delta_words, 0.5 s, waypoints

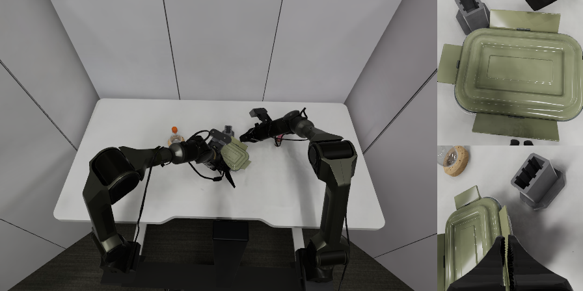R 96 822 587, -72 67 17, 62 53 58, 0. L -3 825 476, 24 92 32, 79 0 -61, 0. Camera 910, 0 83 56, 100 0 0

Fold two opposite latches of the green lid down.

R right 2 down 30 near 4 cw 1 L right 1 down 31 away 1 cw 2
